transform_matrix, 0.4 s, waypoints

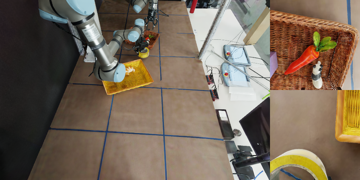R 393 -52 69, 0 0 -100, -88 -48 0, 18. L 489 207 168, -6 -33 -94, 98 -19 0, 55. Camera 425 -1136 1004, -4 57 -82, 100 6 -1
right matrix: 0.481 -0.877 0.002 0.393 -0.877 -0.481 0.001 -0.052 0.000 -0.002 -1.000 0.069; gripper: 0.018
left matrix: 0.183 0.981 -0.061 0.489 0.924 -0.193 -0.330 0.207 -0.335 0.004 -0.942 0.168; gripper: 0.055

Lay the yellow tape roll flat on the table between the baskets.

right matrix: 0.484 -0.875 0.006 0.392 -0.875 -0.484 -0.001 -0.051 0.004 -0.005 -1.000 0.036; gripper: 0.000
left matrix: 0.183 0.981 -0.061 0.489 0.924 -0.192 -0.330 0.207 -0.336 0.004 -0.942 0.168
